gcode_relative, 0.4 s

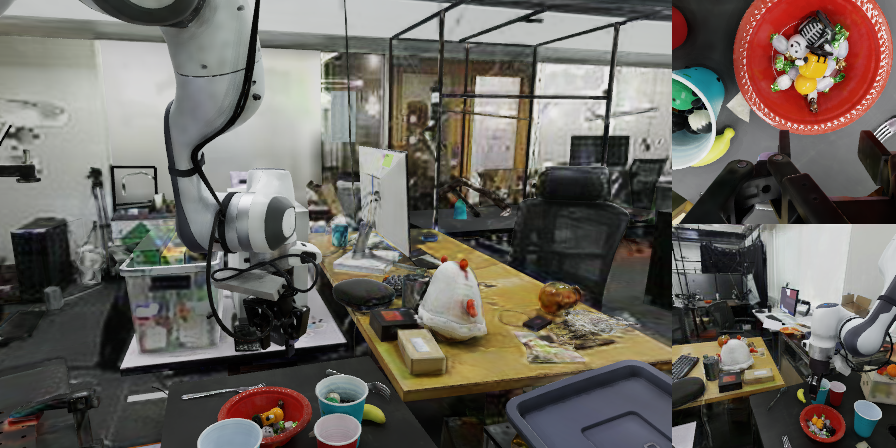R 544 159 165, 3 2 -100, -43 90 0, 54. Camera 173 -566 573, 56 80 -20, 82 -58 0

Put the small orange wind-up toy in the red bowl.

G91 G1 X0.5 Y0.5 Z-0.8 A0.0 B0.3 C-0.3 S53.7
